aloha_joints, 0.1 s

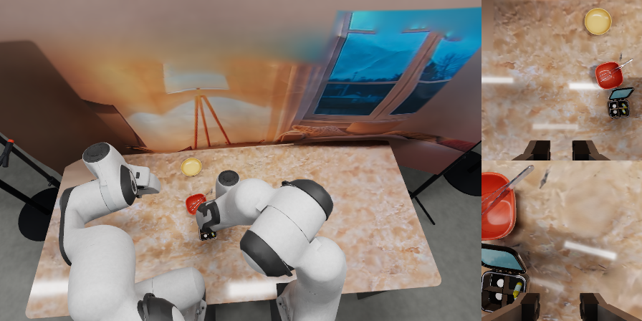R joints 65 12 -23 -150 31 161 44, 335 42 98, -3 8 -100, 24 -97 -8, 32. L joints 16 -36 4 -156 2 121 63, 322 341 325, 1 -2 -100, 2 -100 2, 16. Camera -99 -12 1235, 51 -1 -86, -5 -100 -2
[0.277, -0.625, 0.077, -2.729, 0.030, 2.111, 1.097, 0.21, 1.128, 0.214, -0.398, -2.624, 0.533, 2.817, 0.773, 0.41]

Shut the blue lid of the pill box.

[0.277, -0.625, 0.077, -2.729, 0.030, 2.111, 1.096, 0.23, 1.175, 0.237, -0.418, -2.598, 0.478, 2.812, 0.875, 0.40]
